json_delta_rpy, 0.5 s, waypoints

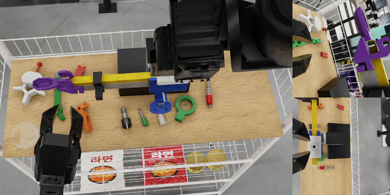R 528 -32 273, 36 -1 -93, -2 -100 1, 22. L 549 197 80, 93 0 -36, -10 -96 -25, 24. Camera 239 38 774, 43 -3 -90, -8 -100 0

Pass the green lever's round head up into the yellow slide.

{"right": {"rotation": {"roll": 0.0, "pitch": -0.1, "yaw": 0.0}, "grip": 0.22}, "left": {"position": {"x": 37.9, "y": 31.3, "z": -44.0}, "rotation": {"roll": -14.7, "pitch": 5.9, "yaw": 5.5}, "grip": 0.27}}
